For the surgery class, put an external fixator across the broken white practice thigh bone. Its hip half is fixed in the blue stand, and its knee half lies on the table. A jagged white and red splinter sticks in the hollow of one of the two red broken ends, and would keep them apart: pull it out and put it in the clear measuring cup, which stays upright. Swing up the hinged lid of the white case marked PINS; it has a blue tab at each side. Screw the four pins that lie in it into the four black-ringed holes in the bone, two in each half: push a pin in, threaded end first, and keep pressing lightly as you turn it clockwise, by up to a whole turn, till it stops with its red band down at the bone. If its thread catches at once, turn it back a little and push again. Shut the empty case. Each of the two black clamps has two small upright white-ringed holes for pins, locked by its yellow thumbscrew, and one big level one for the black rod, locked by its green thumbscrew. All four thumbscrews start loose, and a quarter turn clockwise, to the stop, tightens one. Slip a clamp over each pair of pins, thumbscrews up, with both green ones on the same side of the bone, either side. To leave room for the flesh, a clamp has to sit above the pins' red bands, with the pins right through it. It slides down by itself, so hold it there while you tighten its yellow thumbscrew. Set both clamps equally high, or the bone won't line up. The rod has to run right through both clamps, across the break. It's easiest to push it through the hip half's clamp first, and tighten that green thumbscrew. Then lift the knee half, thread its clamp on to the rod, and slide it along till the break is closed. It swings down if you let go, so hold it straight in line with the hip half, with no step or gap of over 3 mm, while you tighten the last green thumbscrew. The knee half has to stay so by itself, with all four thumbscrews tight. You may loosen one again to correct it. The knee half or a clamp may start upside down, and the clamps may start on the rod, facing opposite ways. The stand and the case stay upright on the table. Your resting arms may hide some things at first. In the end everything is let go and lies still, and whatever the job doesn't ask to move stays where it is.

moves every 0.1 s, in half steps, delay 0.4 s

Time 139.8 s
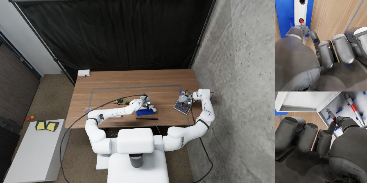C557 R610830427530593521582486445004e611735345 L513815417477597510544501590005e411756358

L498502500500534502498
L498502500498534502498
L496502500498534500498
L498502500500536500498
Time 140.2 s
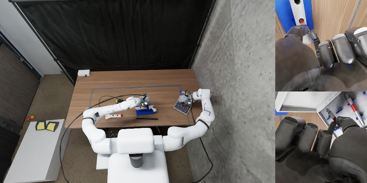C557 R610830427530593521582486445004e611735345 L513815417481597516565501576005e405750358

L498502500500536502498
L498502500500534502498
L498502500500534502498
L498502500500536502498
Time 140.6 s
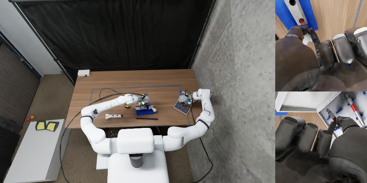C557 R610830427530593521582486445004e611735345 L513815417485597520582500558005e405744361

L498502500498536502498
L500502500498534502499
L500502500500534502499
L500502498500536500499
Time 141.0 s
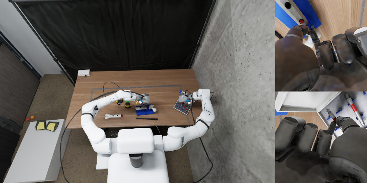C557 R610830427530593521582486445004e611735345 L513815417490597524593501536004e408739365

L500502498498536500499
L500502498498534502500
L500502498500534502500
L500502496500536502500
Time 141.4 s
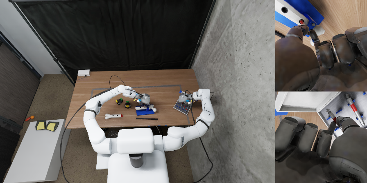C557 R610830427530593521582486445004e611735345 L513815417497597526599501511004e416734370

L500502496498520502500
L500502496498506504500
L498504496
L498504496
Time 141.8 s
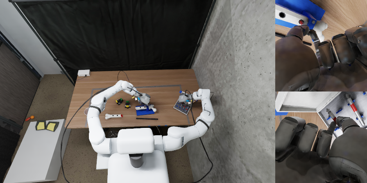C557 R610830427530593521582486445004e611735345 L513815417503596526599500486003e425730374

L500502496
L500502496
L500502496
L498502496
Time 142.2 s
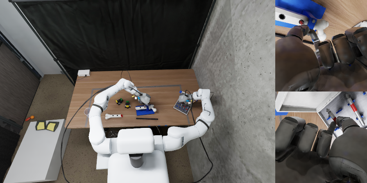C557 R610830427530593521582486445004e611735345 L513815417503597525599501484003e430728375

L500502496
L500502496
L498502496
L498502498500500500518
L500502498500500500518
L500502496498500500511
L504498502
L504496504
L502496504
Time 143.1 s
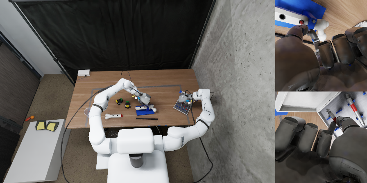C557 R610830427530593521582486445004e611735345 L512816416502597525599502483015e430728375

L502498504
L502498504
hold
hold
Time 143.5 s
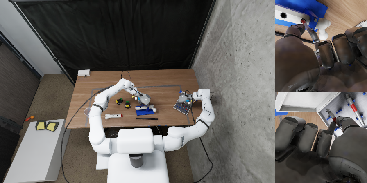C557 R610830427530593521582486445004e611735345 L513816416502597524599502484016e430728375

hold
L500498502502486500500
L500496500502472500500
L498496496500466498500
L500496494500466498500
L500496494500466498500
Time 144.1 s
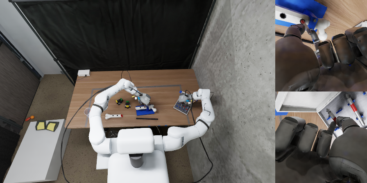C557 R610830427530593521582486445004e611735345 L513815417501597525599502488016e427729374

L502498492500466498500
L501500490500466500500
L501502488498468500500
L503502488498468498500
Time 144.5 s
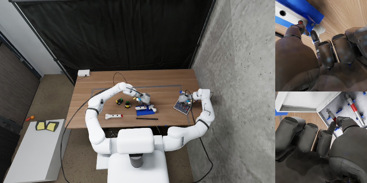C557 R610830427530593521582486445004e611735345 L513814418495597526599502513016e416734370

L503504490500466498500
L503506488500466500500
L503506486498466498500
L505504488498466498500
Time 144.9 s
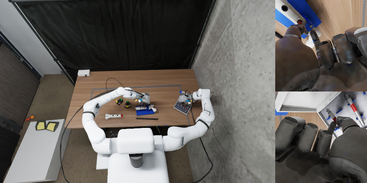C557 R610830427530593521582486445004e611735345 L513813418489596524593501537016e408740365

L503506488498466498500
L505506488500482498500
L505506488
L500502494
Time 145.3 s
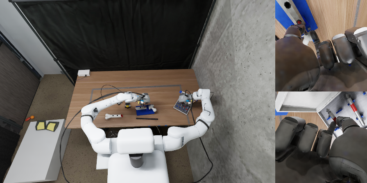C557 R610830427530593521582486445004e611735345 L512814418483596521580501560016e405745361

hold
hold
hold
hold
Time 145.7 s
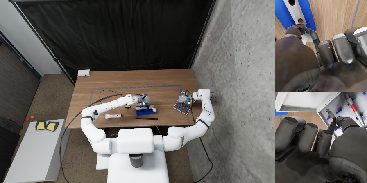C557 R610830427530593521582486445004e611735345 L513814417483596520575500566016e404748359

L500502498498500500500
L498502498
L498502498498500500483
L500502500498500500483
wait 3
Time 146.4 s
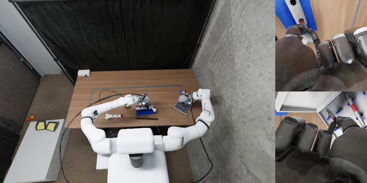C557 R610830427530593521582486445004e611735345 L513814417483597519575501566005e404748359

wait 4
L500500498500514500498
L500502498500530500498
L498502498500536500498
L498502498502536502498
L500500500500500500498
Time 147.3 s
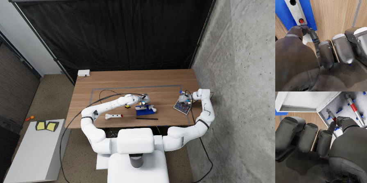C557 R610830427530593521582486445004e611735345 L513814417483597519577501564005e404747360

L500500500500500500498
L500500496500506500498
hold
hold
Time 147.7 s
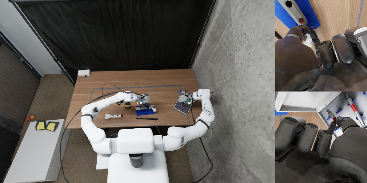C557 R610830427530593521582486445004e611735345 L513815417487597522587501550005e405743362

hold
hold
R488474491 L500500498500500500516
R477448485500498502500 L500500498500500500516
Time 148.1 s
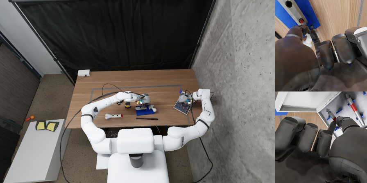C557 R610830427530593521582486445004e612734344 L513815417487597522588501548005e405743362

R481450489 L500500500500500500511
R471462480504494504500
R454468467506492508500
R450468457505488510500
R472484468504492504500
R465484472502494506500
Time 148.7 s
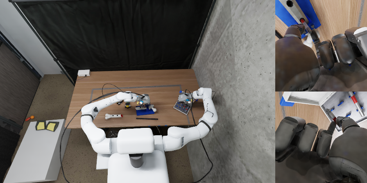C557 R605821425527594522583488446004e615730339 L513815416487597522588501548016e405743362

R452480467500492508500
R442474463499490510500
R465484476500494506500
R461488480492496506500 L500484500
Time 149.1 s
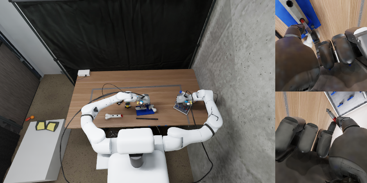C557 R597816418521594526586495450004e619727331 L513815416487597522588501548016e405743362

R445484479486498507500 L500466500
R427478482485496509500 L502454500
R456484492492496506500 L502466502
R454486491490498505500 L494468498504496496500
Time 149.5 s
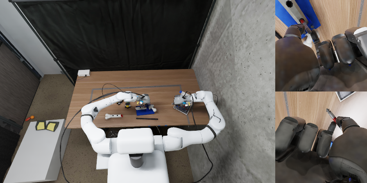C557 R589813412515596524589498454004e620725329 L513814416487597522588501548016e405742362

R443484487484500507500 L486462491506492492500
R429482484479498509500 L485454485509490490500
R457490490488498505500 L491470487506494494500
R459490490488498505500 L487470485506492492500
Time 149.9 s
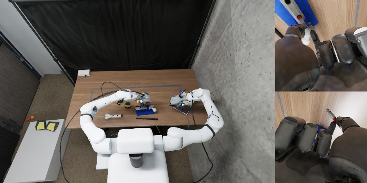C557 R578810409509598515589498455004e618727333 L512807416488597523587500549016e403740362

R447488483482500507500 L479464483509486490500
R431486482477498509500 L473456478511482489500
R459494490486498503500 L485472479506490492500
R458496492488500503500 L485472479507492490500
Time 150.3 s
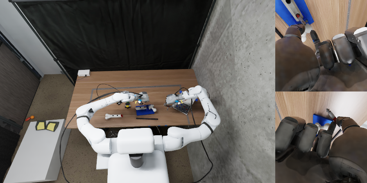C557 R565806405503600502590498456004e616729339 L509799415492596528582491556016e395740356

R445490487484500507500 L479464481511486489500
R431490482480498507500 L475456479513482487500
R459498490488498503500 L487474479506490492500
R458500494490498501500 L485474479506492492500
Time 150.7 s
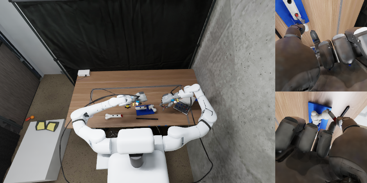C557 R555804403499600492590498456004e613730344 L505793412495595532577483561016e388741349

R442496493486500505500 L479464481509486490500
R426494490484498507500 L475456477511484487500
R456500492488498501500 L487474479507490490500
R456500494490498501500 L483480479506490492500
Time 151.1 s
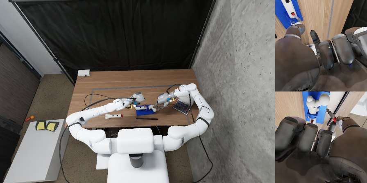C557 R545802400494598482590497457004e610731349 L501786410498592539569474567016e382741341

R440496493486500505500 L475476479509486490500
R424494490484498507500 L471474472511484489500e479508445
R454500491490498501500 L483486477506490492500e488510461
R454500493490498501500 L481498475505490490500
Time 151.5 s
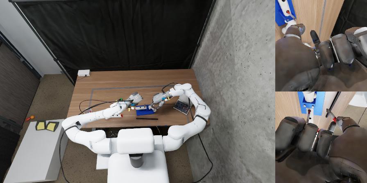C557 R533800399491596473590497457004e606731353 L497780407500589545560464571016e378740334

R440496493486500505500 L469498476509486488500
R424494490484498507500 L464504466507484488500
R454500493490498501500 L480512471502490492500
R454500499494498502500 L478518471502490492500
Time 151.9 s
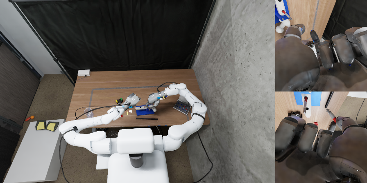C557 R522799397487592464591496458004e602732358 L492775405501585552550455573016e375741326

R442496505492500502500 L466520468507486488500
R424492502490500503500 L458528462507484486500
R452498501 L474530468500490492500
R454498505 L474530468500490492500
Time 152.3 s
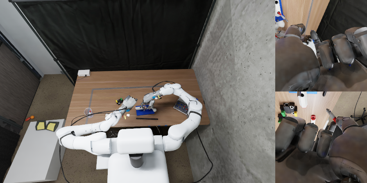C557 R510798396484589457591496459004e596733363 L486774401502581558540446574016e372742317

R443496513498500500500 L466520470507486488500
R429490510 L460532466505484488500
R452494507498498502500 L471532472500488494500
R462496506e471514512 L489524483498494498500
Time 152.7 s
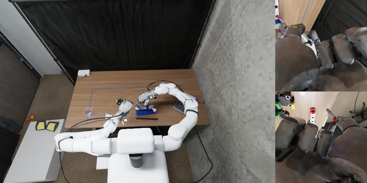C557 R497796398483586453591495459004e590735368 L478776396503576565527437573016e371743308

R465498508 L498510494
R462494508498500502500 L500504498
R468494506
R476498507 Le501500490
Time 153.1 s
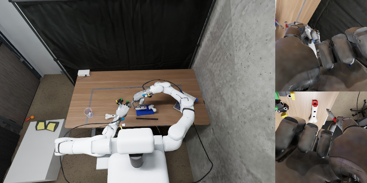C557 R489795399483586452591496460004e584735371 L474779392501574567520434573016e371744303

R480498505 Le501500488
R482496505
R484496505498500500500
R484496505
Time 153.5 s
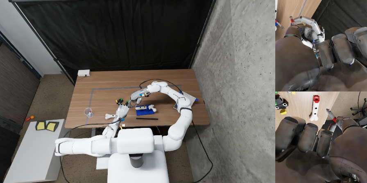C557 R482795400482585451592496460004e580737372 L474780392501575566520435573016e372745303

R484498505
R490500501
R496500500
hold
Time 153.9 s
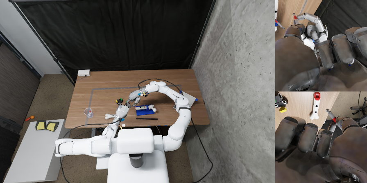C557 R479794401482585450591496460004e578737373 L474780392501575566520435573016e372746302

hold
hold
L506514506498498506500
L509524513495494510500
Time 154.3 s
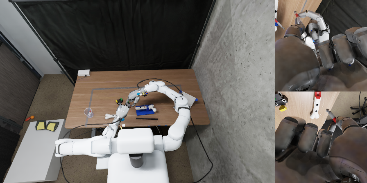C557 R478794401482585450591495460004e576737374 L474780392501575566520435573016e372747302

L509524515496492508500
L507512510500494504500
L506510508
L504514508500500502500
L501514510
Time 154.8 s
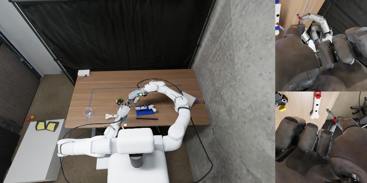C557 R478794401482585450592495460004e576737374 L475783393496577564520438576016e374751303

L501510510
L501510510
L501512510
L500508508500498502483
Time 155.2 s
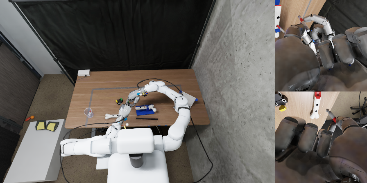C557 R478794401482585450592495460004e576737374 L476786395494576564520438576016e376755304

L500502504500500502483
hold
hold
hold
